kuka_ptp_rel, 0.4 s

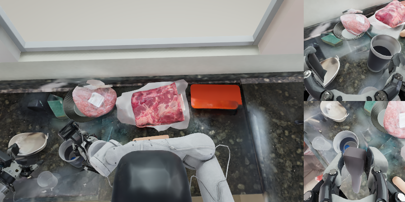R joints -4 -98 13 -94 -24 50 62, 355 261 286, 46 60 -65, 75 -66 -8, 40. L joints 127 -52 -141 -104 31 -57 -13, 334 466 233, 84 -50 -19, -51 -86 0, 120. Camera 41 -13 1262, 44 -2 -90, -4 -100 0

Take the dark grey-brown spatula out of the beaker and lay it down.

R: PTP_REL {A1 -1.27, A2 -0.59, A3 -1.01, A4 3.81, A5 0.07, A6 2.14, A7 6.78}
R: GRIP(0.0)
L: PTP_REL {A1 6.82, A2 4.75, A3 4.07, A4 3.70, A5 11.40, A6 0.08, A7 20.79}
